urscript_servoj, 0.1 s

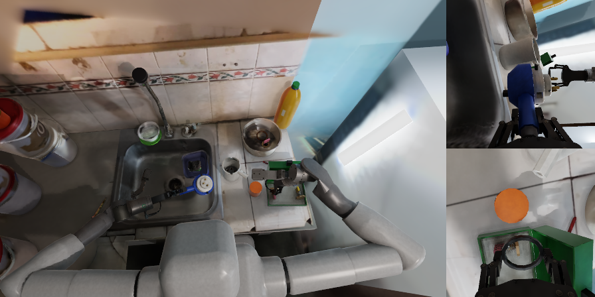R joints 120 85 -122 -126 21 44 64, 334 -265 275, 19 20 -96, 97 -15 17, 59. L joints -93 85 128 -117 -130 23 -26, 337 120 274, 33 -91 -26, -15 -33 93, 24. Camera 42 -45 1238, 45 -2 -89, -8 -100 -2
servoj([2.1013, 1.4846, -2.1221, -2.1920, 0.3747, 0.7742, 1.1085]) # right
rq_move(46) # right
servoj([-1.6278, 1.4847, 2.2257, -2.0429, -2.2733, 0.3950, -0.4605]) # left
rq_move(170) # left

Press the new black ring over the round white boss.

servoj([2.1563, 1.2832, -2.1432, -2.1467, 0.4546, 0.6729, 1.0458]) # right
rq_move(189) # right
rq_move(255) # left
